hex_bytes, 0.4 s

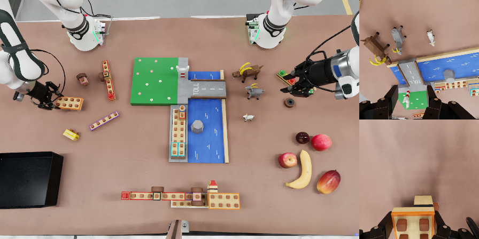R -635 1002 450, 26 96 -2, 9 0 100, 63. L 382 714 388, -43 88 20, -29 8 -95, 49. Camera 1047, -2 94 33, 100 2 0

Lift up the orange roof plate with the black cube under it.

7C87F673A80A7FD7FCBCF68A9058477A47B37CE105
